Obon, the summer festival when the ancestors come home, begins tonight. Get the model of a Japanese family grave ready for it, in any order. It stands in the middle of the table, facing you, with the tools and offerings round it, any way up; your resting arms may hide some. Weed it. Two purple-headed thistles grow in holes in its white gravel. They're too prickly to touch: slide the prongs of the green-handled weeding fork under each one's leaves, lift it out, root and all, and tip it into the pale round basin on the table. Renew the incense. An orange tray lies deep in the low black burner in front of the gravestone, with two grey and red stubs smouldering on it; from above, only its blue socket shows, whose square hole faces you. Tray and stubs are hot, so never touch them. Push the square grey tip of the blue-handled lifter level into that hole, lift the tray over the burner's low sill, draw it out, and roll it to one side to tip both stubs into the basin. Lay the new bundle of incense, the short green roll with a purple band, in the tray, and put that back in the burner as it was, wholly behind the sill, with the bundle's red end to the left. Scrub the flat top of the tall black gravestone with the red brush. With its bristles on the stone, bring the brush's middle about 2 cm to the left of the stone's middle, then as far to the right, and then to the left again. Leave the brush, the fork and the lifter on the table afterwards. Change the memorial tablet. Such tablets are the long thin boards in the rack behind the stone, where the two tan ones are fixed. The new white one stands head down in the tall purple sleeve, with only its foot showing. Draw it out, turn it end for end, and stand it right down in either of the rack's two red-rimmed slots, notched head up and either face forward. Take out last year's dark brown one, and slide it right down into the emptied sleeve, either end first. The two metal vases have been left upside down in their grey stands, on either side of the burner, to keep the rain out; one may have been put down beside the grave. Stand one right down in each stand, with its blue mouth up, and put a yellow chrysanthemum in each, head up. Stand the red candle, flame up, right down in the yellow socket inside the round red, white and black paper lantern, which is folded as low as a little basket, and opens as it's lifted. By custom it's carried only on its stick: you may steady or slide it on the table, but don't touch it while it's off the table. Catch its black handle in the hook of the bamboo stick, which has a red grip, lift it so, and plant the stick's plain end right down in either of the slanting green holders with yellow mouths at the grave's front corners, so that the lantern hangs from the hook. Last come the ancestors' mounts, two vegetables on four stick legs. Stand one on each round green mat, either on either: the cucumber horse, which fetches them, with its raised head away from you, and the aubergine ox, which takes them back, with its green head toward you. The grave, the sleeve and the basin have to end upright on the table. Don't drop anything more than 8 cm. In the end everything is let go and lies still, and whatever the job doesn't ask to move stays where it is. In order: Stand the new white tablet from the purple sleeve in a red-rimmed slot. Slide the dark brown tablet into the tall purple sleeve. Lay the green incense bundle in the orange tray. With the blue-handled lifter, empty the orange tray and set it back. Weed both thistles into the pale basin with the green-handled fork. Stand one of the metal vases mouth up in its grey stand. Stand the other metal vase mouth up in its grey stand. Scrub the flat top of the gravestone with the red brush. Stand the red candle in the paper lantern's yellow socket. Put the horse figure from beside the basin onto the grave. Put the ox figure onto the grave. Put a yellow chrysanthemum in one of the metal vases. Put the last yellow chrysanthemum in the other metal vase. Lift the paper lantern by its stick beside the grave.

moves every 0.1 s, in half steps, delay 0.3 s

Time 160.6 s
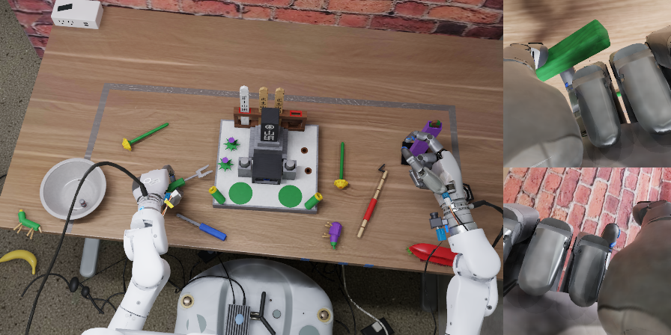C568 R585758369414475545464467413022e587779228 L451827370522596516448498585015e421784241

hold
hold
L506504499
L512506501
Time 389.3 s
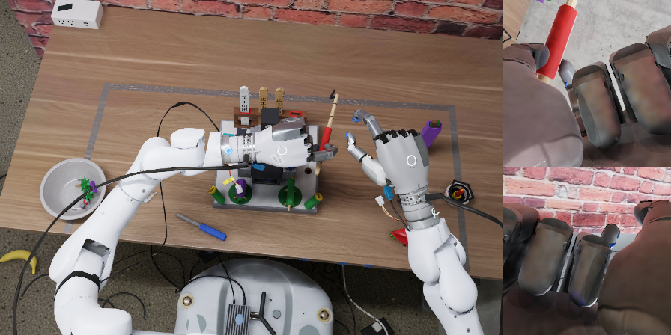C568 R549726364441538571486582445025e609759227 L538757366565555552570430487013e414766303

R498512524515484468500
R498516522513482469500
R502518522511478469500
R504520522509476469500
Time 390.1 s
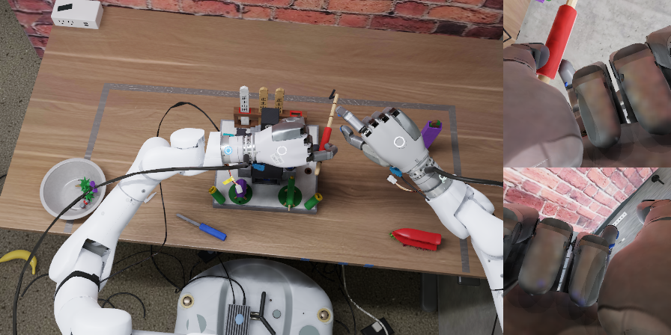C568 R547733370440550563533586462029e620744248 L538757366565555552570430487013e414766303

R507532515498472480500e483506594
R503520514497476488500
R503512512497480492500
R501512510495484494500
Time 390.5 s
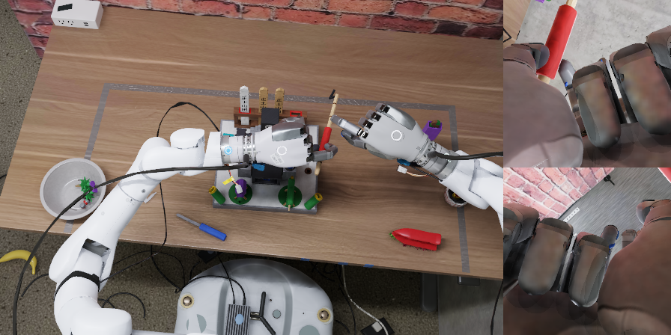C568 R548744372438563547556577471029e620739265 L538757366565555552570430487013e414766303

R501510506496488496500
R500508504498490496500e499478530
R500510504498492496500e500474524
R502512504496494496500
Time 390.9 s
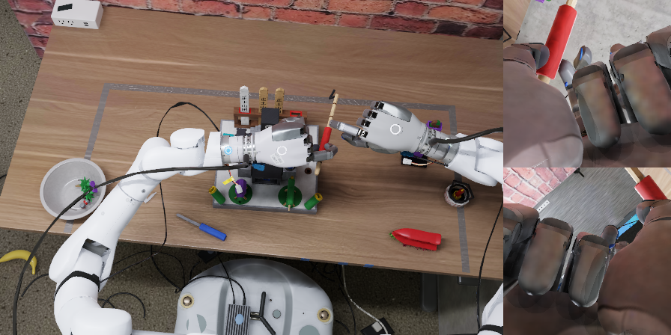C568 R548748373436567538562574475029e618738275 L538757366565555552570430487013e414766303

R502512502496492496500
R500512502498492496500
R498504504498494498500
Re503484508
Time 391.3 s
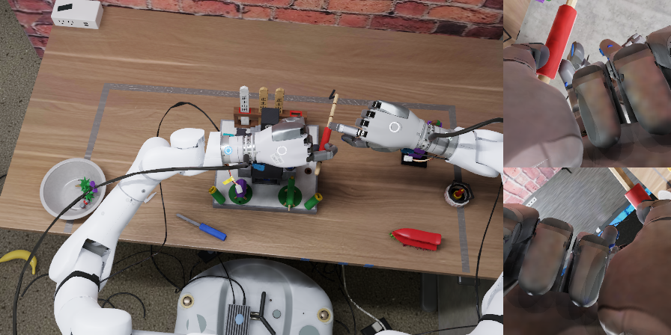C568 R549751373436569534565572476029e617736279 L538757366565555552570430487013e414766303

Re506484501
hold
hold
hold
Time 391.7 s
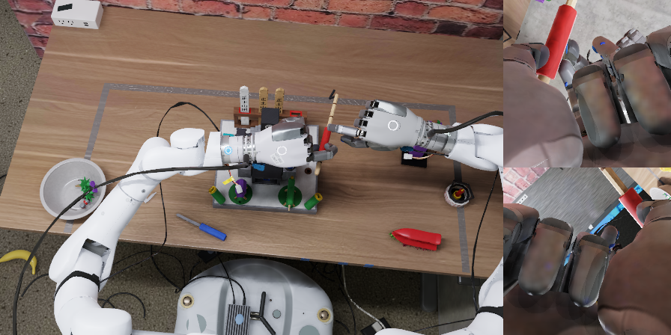C568 R549751373436570531566571477029e617734282 L538757366565555552570430487013e414766303

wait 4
R490510503
R481518508500500502500
R482518506
R484518503
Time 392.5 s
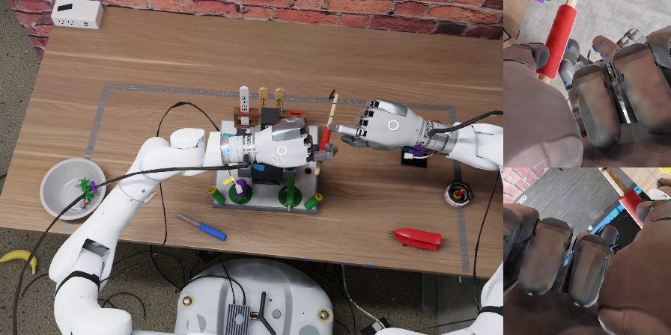C568 R548751373436570532566571477029e617734282 L538757366565555552570430487013e414766303

R488514505500500502500
R486516505
R490512503e502494500
R492512503e504492500
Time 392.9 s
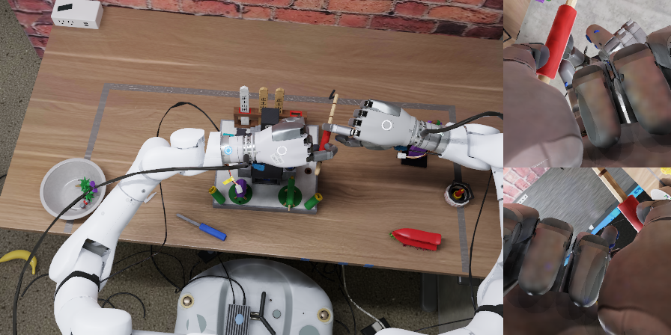C568 R545754375435569532566572478029e616735283 L538757366565555552570430487013e414766303

R494512503
R494508503
R492506503
R492506503
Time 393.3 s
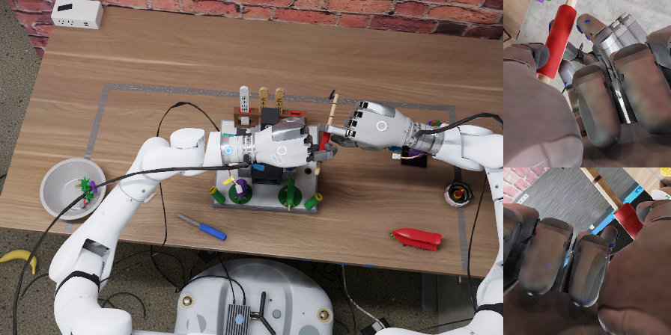C568 R543756375435569532565572477029e616735283 L538757366565555552570430487013e414766303

R494506503500500502491
R498504500500500502491
R500504500498500500483
R500504500498500500486
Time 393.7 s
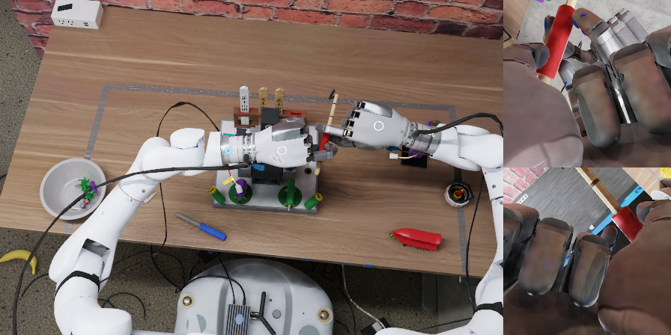C568 R542756376434568532565573478024e615736284 L538757366565555552570430487013e414766303

R500502502500500500491
R500502502500500500495
R500500502500502500495
R500500502500502500495
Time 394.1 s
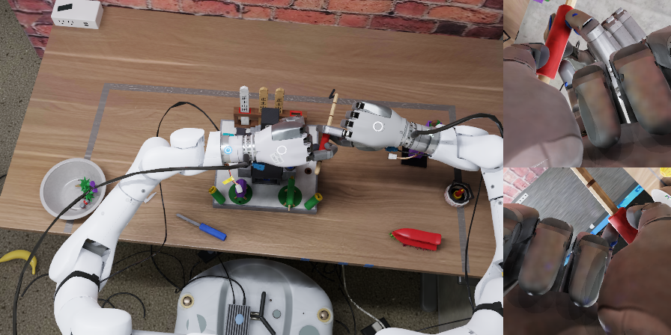C568 R542757376434568532565573478014e615736284 L538757366565555552570429487013e414766303

R502502500
hold
hold
hold
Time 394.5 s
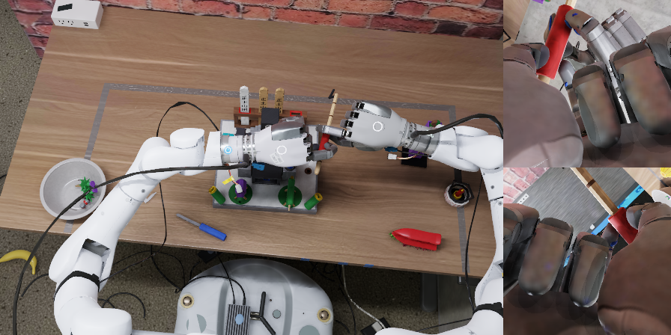C568 R542757376434568532565573477014e615736284 L538757367565555552570430487013e414766303

hold
L500500500500500500521
L500500500500500500521
L500500500500500500514
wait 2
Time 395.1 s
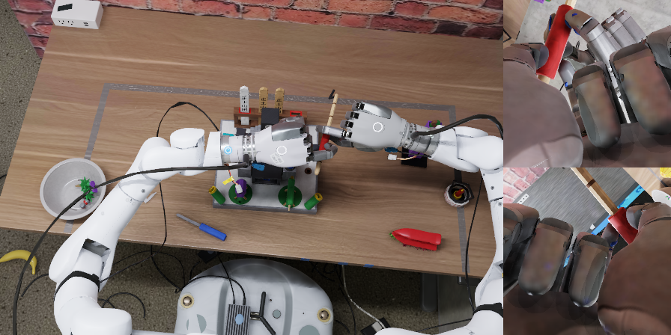C568 R542757376434568532565573477014e615736283 L538757366565555552570430487027e414766303

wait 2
L485486487
L467474475
L455464472
L455464472
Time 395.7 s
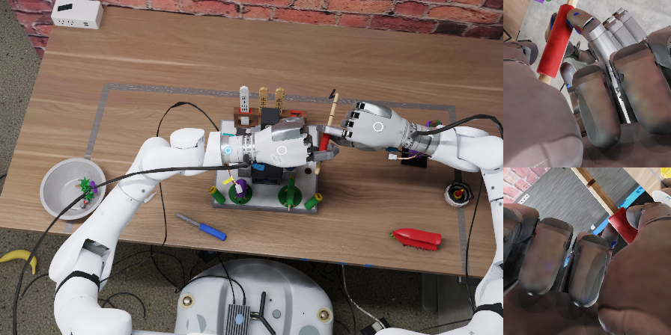C568 R542757376434568532565573477014e615736283 L537757365566555551570429487028e413765302

L472478485
L488492497
L496500502
hold
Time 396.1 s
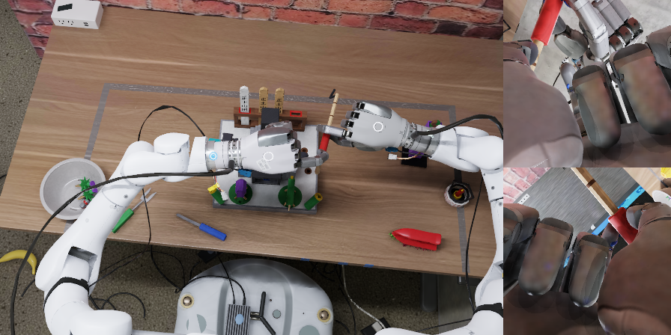C568 R542757376434568532565573477014e616736283 L530751360566555551570429487028e408765299

hold
R506470499498504496490 L478500500494492501500
R512440497497508494490 L458502498486484503500
R518420494499510494490 L445502497484480503500
R514448497499506494490 L464500499492486503500
R514454495499506492490 L462502500492486503500
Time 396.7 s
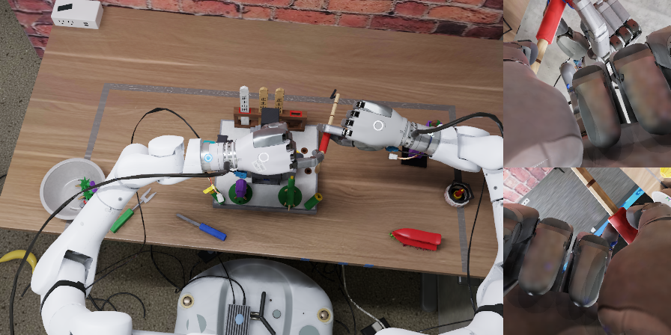C568 R543750376437570533565571473014e617733282 L525751359561560552571430496028e404765296

R516440495497510492490 L449500497488482503500
R522422494499512492490 L438502498486480505500
R516450497501508494490 L460502498492486503500
R518452496501508492490 L454502498490486503500
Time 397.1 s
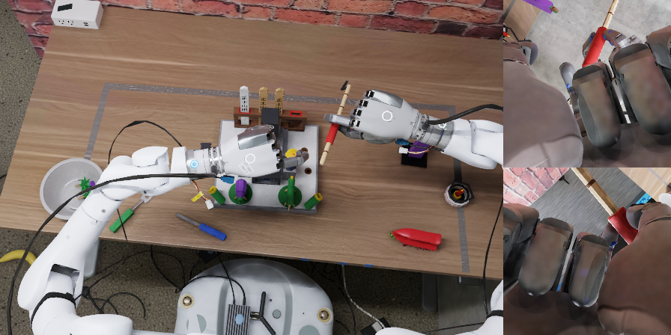C568 R546741375441573534566568468014e620728278 L518751359555564553572432507028e399764289

R522444494497512490490 L439504496486484503500
R527422493499516490490 L426506499486480505500
R520452494499510492490 L452504501492486505500
R524460494499510492490 L452504499492486505500
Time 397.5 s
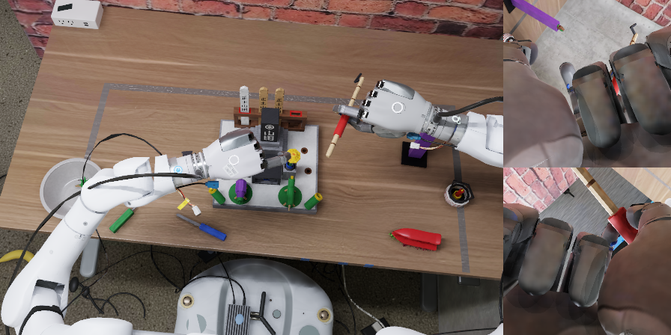C568 R550728373448577538566564461014e623721273 L506752357547571553573435523028e393762281

R531456491495514490490 L439506496488484503500
R539438490497518488490 L423508497486482505500
R526456494499512492490e502488484 L448506499492488503500
R527470491499512490490e502490480 L448506499492488505500
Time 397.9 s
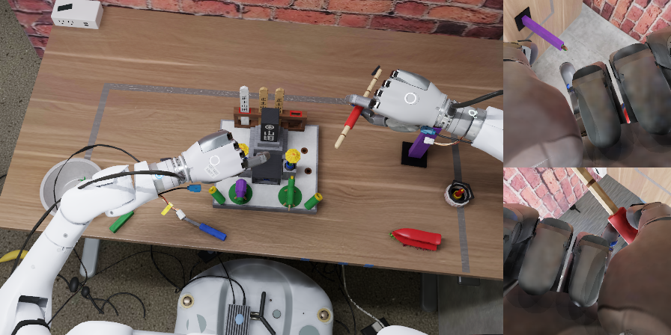C568 R555721372455580539566559454014e625715269 L497753356541575552572439533028e388760274

R537478488495516490490 L437508496488486505500
R547472488495522486490 L423508497488484505500
R531478491497514490490 L448506499492488503500
R527498489497512492490 L446508499492488505500
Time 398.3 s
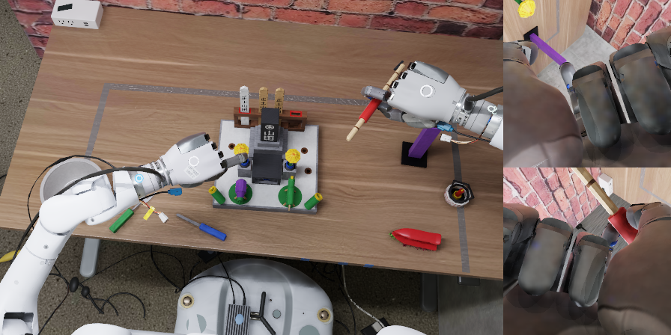C568 R562714370464584541565554446014e626711264 L485754356534580549570444544028e385758266

R541516488493518491490 L435510496490488505500
R547516486493520489490 L423510497488484505500
R529520489493512493490e499530490 L448508501492488503500
R525532490493512493490e499546494 L448508499494490503500
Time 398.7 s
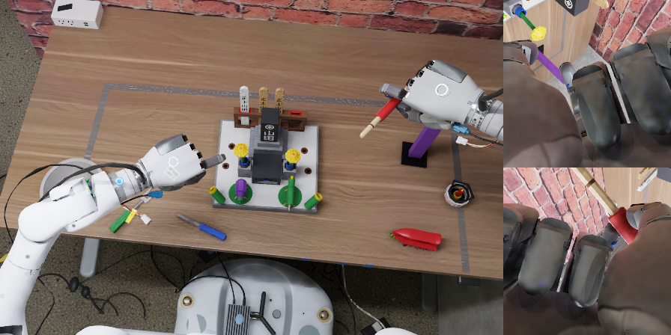C568 R570711369476587543561548437014e626711260 L474756354527584546568449552028e383756259

R531542489495514492490 L435512494490488505500
R539550484495516490490 L421514497488486505500
R523536490495512494490 L448508501494490503500
R517540490498510496490e491568507 L448510501494490503500
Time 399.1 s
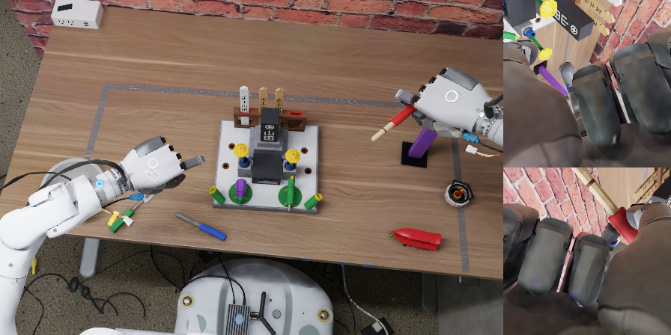C568 R577716367487590541557541429014e626718257 L462758353521588543565455561028e382755254

R523552492497512494490e487580507 L437514496490488505500
R525560492497512494490 L421516497488486505500
R513534493500506496490 L448510499494490503500
R513542493498506496490 L448510499494490505500
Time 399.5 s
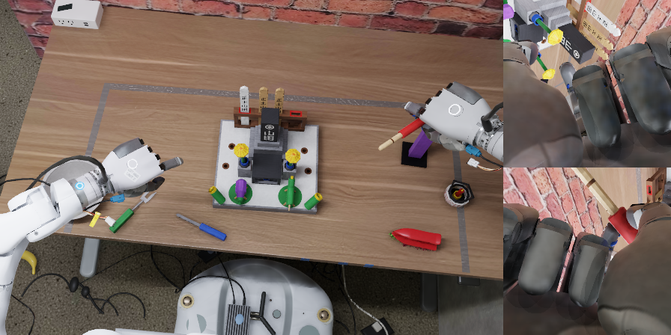C568 R584727365496592539552535422014e625728255 L451760353516591539562460568028e381753249

R517556492497510494490 L437514494490490505500
R519572490495512494490 L423518495488488505500
R509546493498506498490 L448512499494492505500
R509546493498506498490 L450512499494492505500
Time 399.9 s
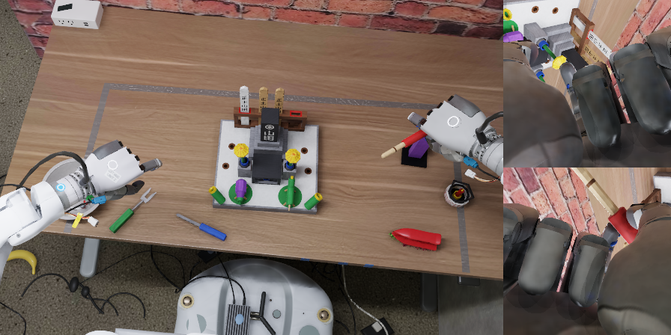C568 R588736364502593538549532419014e622738254 L440763351511593535559466574028e380752246

R516556495498508496490 L439518496492490505500
R515572493495508494490 L423522497490486505500
R507548493 L449514497492490503500
R503546494498504498490 L451514497492492505500
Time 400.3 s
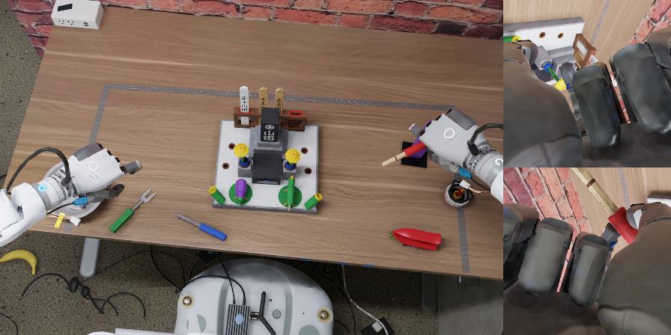C568 R592749363508593535544528415013e619747251 L427766351505595529554473579028e379749243

R510556495500506496490 L441520496492492505500
R511572493498508496490 L425524495491488507500
R503546494 L449516497494490505500
R501546494498504498490 L452518499494492505500
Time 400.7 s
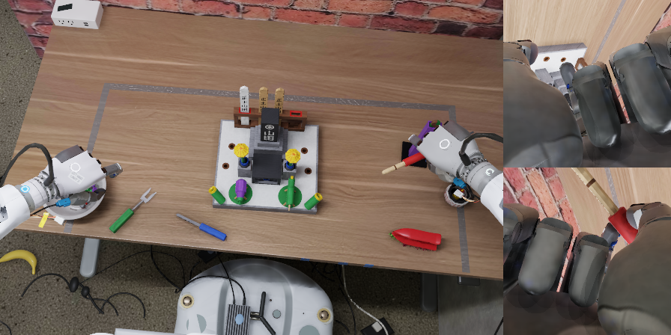C568 R595760362513594533541526412013e616753248 L416770350500597524550479584028e379748242

R508558495500506496490 L441526496492492505500
R507574493498506496490 L427532495491488507500
R499548494 L453518496492492505500
R500548496498502500490 L456520498492492505500
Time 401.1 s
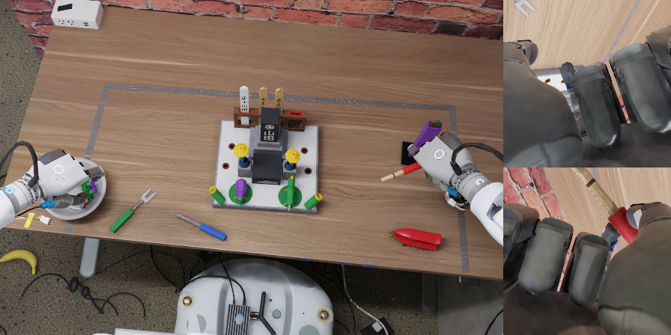C568 R597769361516593532538524410013e612759245 L407774349496598520547484587028e378746241

R506558497500506496490 L445530497493490507500
R508576495498506496490 L431540494491488507500
R498548496e484514483 L457524496494492505500
R498548496498502500490e486512483 L457526496494492505500
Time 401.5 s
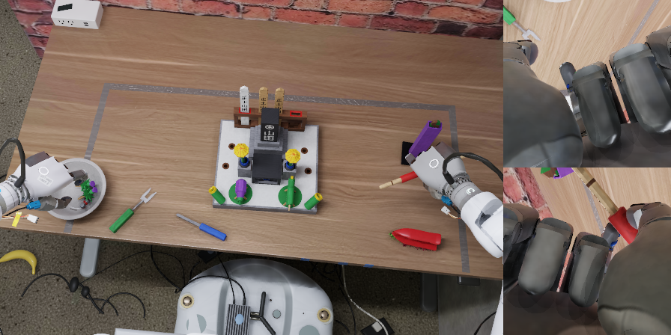C568 R599783361520593530534522409013e607765242 L395780348490599514541492591028e378745241

R506560497498506498490 L449536497493492507500
R505576493496506498490 L439544496491490507500
R500550496 L464526499494494505500
R500550496498504500490 L488510501
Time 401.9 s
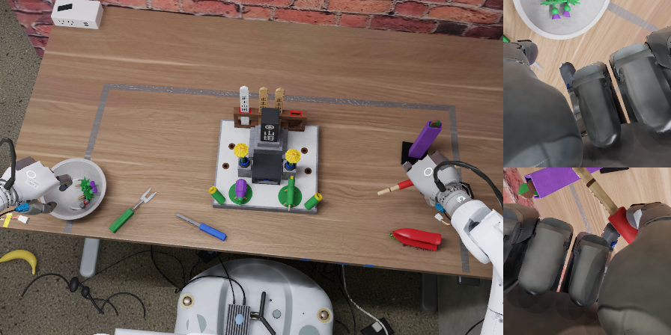C568 R600792360523593528533520408013e604769239 L386785347485598509537497593028e378745242

R504562498500506498490 Le496486496
R502572496498506498490 Le494486497
R498550496
R498538498498502500490
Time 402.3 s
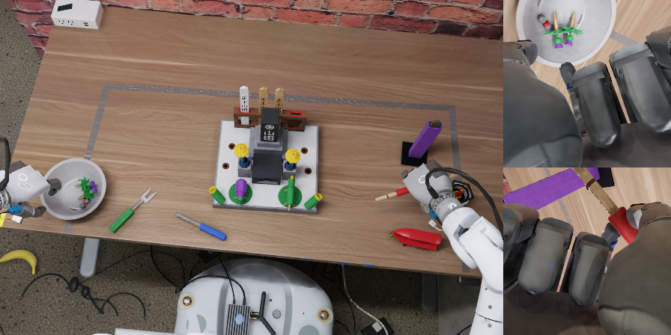C568 R602803360526593527530519406013e599772236 L382788347483598506534500594028e377745242

R502536500500504498490
R502538498
R498532498
R500524498498502500490
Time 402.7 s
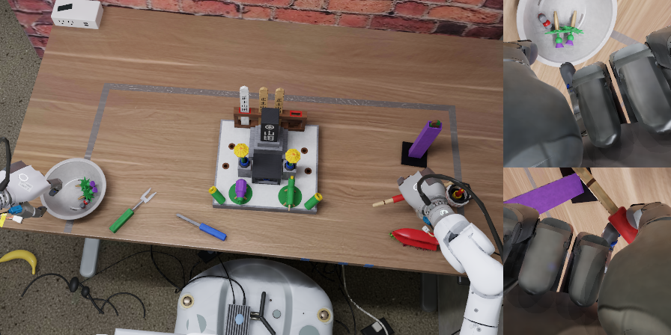C568 R603812360528593525528517405013e596774234 L382789347483598506534501594028e377743242

R500518500
R500516500 Le496488496
R502516500 Le496486496
R502516500500502500490
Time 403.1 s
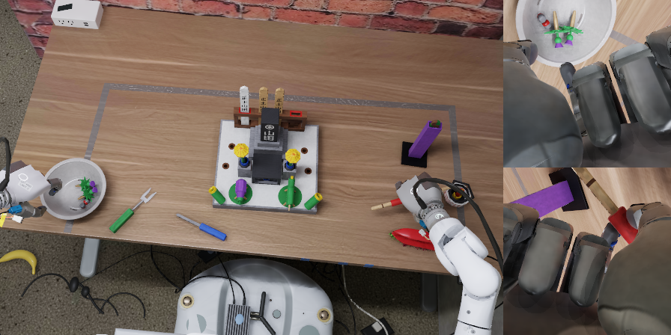C568 R603818359528593524527516405013e594775233 L382789347483598506534500594028e377743242

R502516500
R498510500
hold
hold
